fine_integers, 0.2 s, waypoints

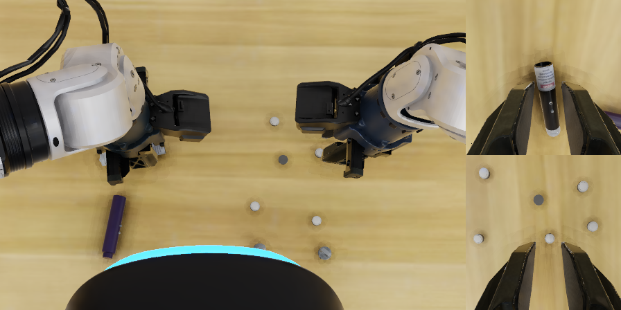R 263 -97 32, 1 38 -93, 100 -7 -2, 20. L 262 76 15, 1 -13 -99, -100 -9 0, 21. Camera 0 1 842, 30 -1 -95, 1 -100 1
26327,-9717,3213,-20832,-19309,-3934,1950,26202,7628,1485,22561,-20537,1488,2052

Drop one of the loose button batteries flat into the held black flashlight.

26341,-9709,3217,-20832,-19309,-3934,1946,26142,7915,1306,23183,-21119,-21,2110
